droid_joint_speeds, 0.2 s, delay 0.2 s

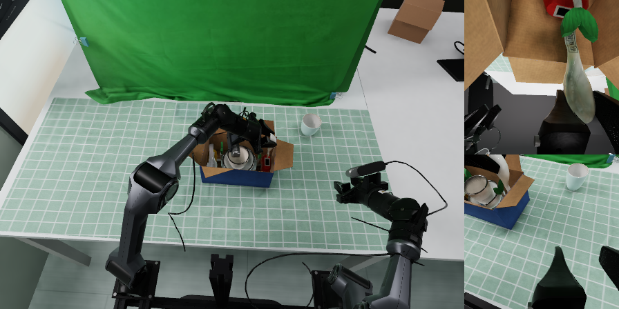R joints -28 55 -40 41 54 -66, 255 -299 201, 66 26 -71, 35 -94 -2, 47. L joints -29 122 -109 -47 54 -110, 410 -86 178, 14 -78 -62, 99 17 1, 36. Camera -121 29 938, 52 1 -85, 6 -100 3

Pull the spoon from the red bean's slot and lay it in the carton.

[0.00, 0.00, 0.00, 0.00, 0.00, 0.00, 0.53, -0.08, -0.22, -0.01, 0.33, -0.02, 0.66, 0.71]
